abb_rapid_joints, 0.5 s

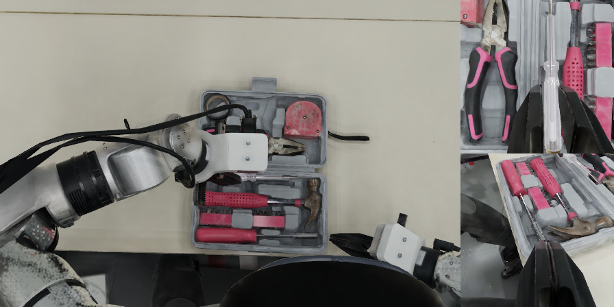R joints -34 -81 96 -9 40 -39 11, 154 -97 51, 27 85 -45, 95 -31 -1, 0. L joints -53 52 -59 -18 -30 47 -40, 235 47 58, 4 -51 -86, -100 -6 -2, 11. Camera 76 46 728, 27 2 -96, 7 -100 0
T_ROB_R: MoveAbsJ [-34.4,-81.5,95.6,-8.6,39.6,-39.1,11.0], vmax, fine, tool0;
T_ROB_R: g_MoveTo 0.0;
T_ROB_L: MoveAbsJ [-53.3,51.8,-58.7,-17.7,-30.1,47.2,-40.4], vmax, fine, tool0;
T_ROB_L: g_MoveTo 11.0;

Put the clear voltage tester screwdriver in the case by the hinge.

T_ROB_L: MoveAbsJ [-50.8,48.3,-62.7,-9.8,-25.3,39.8,-41.0], vmax, fine, tool0;
T_ROB_L: g_MoveTo 26.0;
